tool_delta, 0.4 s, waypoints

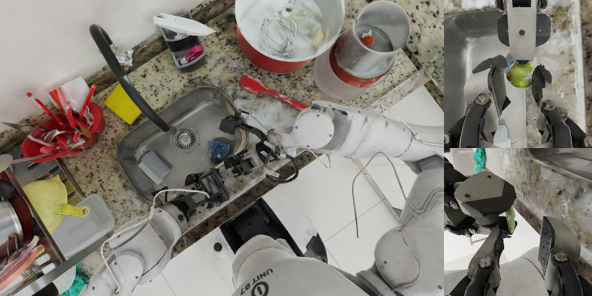R 12 605 -29, -77 48 -42, 34 86 37, 37. L -17 602 -44, 57 65 50, 54 16 -83, 24. Camera 937, 0 100 6, 100 0 0

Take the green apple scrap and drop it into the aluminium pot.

R503496528500500499499 L499501501500500500497
